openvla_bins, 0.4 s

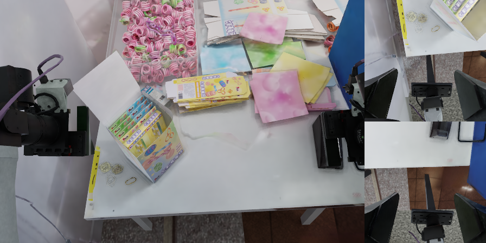R 343 67 592, 15 8 98, 99 -9 -15, 85. L -248 60 661, 18 7 98, 98 -1 -18, 87. Camera 855, -13 -53 -84

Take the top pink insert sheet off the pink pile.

124 123 166 143 133 74 215 145 124 125 140 141 127 255
